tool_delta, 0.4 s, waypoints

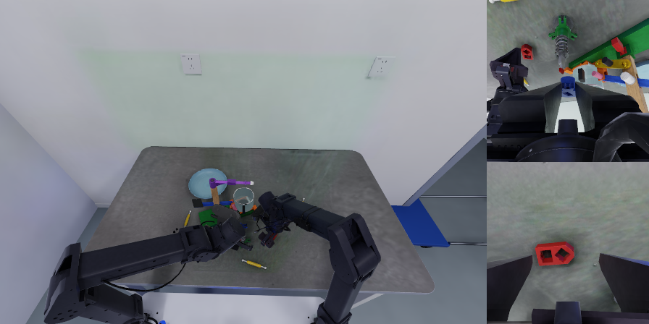R 127 795 362, 2 100 5, -67 5 -74, 73. L -30 680 319, 28 76 58, -90 0 44, 14. Camera 849, 0 71 70, 100 0 0

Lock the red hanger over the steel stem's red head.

R491489503495502492501 L499494513500499500486
